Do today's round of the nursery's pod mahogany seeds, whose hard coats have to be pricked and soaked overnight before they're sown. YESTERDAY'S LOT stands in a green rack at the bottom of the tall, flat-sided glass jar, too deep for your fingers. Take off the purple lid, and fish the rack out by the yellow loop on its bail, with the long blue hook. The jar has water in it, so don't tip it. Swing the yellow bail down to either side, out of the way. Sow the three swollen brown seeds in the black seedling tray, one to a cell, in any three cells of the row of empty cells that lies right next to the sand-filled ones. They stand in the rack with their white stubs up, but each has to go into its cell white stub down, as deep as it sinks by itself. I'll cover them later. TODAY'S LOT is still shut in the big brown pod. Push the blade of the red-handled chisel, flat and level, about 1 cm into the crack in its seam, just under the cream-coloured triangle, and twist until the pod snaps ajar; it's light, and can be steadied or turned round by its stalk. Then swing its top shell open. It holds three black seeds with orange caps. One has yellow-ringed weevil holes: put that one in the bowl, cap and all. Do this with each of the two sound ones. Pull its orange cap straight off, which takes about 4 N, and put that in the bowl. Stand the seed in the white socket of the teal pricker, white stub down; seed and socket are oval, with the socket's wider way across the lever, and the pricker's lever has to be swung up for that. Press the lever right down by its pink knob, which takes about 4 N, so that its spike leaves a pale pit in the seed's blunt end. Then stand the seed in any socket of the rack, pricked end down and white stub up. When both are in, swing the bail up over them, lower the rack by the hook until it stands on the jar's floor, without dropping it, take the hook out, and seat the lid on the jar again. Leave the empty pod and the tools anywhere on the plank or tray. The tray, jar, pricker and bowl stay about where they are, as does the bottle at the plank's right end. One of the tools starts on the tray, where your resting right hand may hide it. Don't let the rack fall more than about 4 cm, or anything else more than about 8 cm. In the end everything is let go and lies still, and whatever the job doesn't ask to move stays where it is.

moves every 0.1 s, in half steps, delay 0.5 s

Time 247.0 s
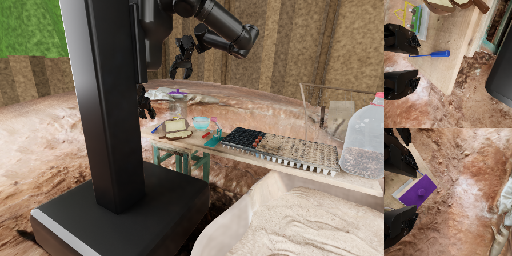C518 R482532571477576560594500535060e558486484 L435590555510582557402500517031e388497568

R504496501
R502496501
R504498501e496506499
hold
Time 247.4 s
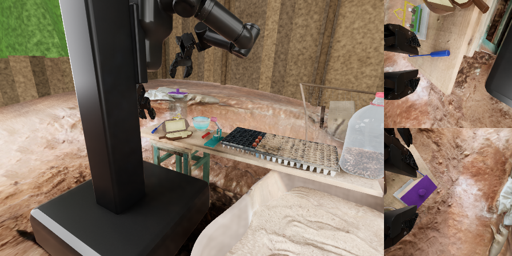C518 R482530570477576560594500535060e558485484 L435590555510582557402500517031e386497567

hold
hold
hold
hold
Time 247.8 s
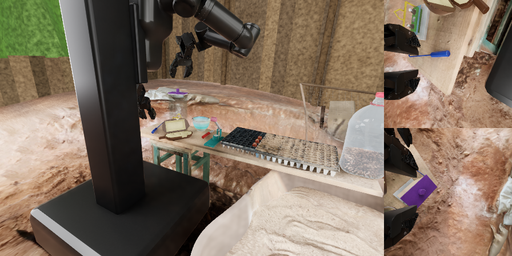C518 R483530571478576561594500535060e558485484 L435590555510582557402500517031e386497567

hold
hold
hold
hold
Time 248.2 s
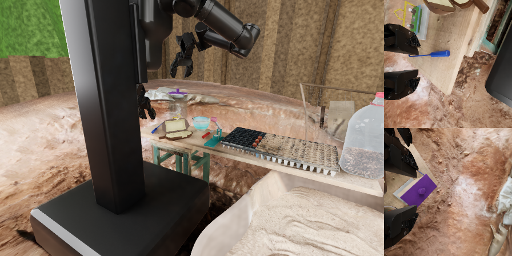C518 R483530571478576561594500535060e558486484 L435590555510582557402500517031e386497567

hold
hold
hold
hold
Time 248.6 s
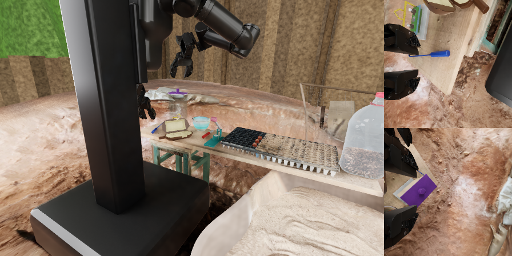C518 R483530571478576561594500535060e558486484 L435590555510582557402500517031e386497567

hold
hold
hold
hold
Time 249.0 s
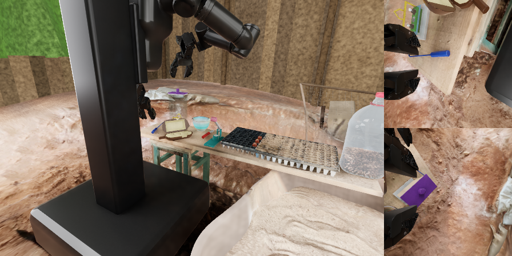C518 R483530571478576561594500535060e558486484 L435590555510582557402500517031e386497567

done
